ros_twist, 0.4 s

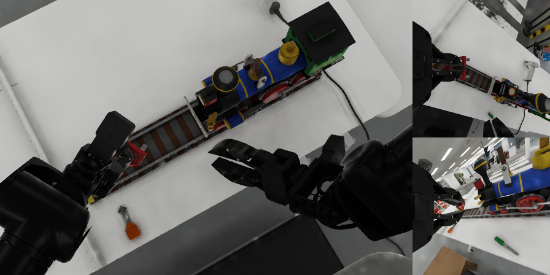R 347 -72 147, 69 47 -55, -68 15 -72, 29. L 462 85 107, 28 -32 -90, -90 -41 -14, 12. Camera 216 34 1101, 18 -11 -98, -52 -86 0

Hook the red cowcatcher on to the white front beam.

right_twist: {linear: {x: 0.000, y: 0.000, z: 0.000}, angular: {x: 0.00, y: 0.00, z: 0.00}}
right_gripper: {position: 0.030}
left_twist: {linear: {x: 0.006, y: -0.136, z: -0.013}, angular: {x: 0.25, y: 0.27, z: -0.61}}
left_gripper: {position: 0.000}
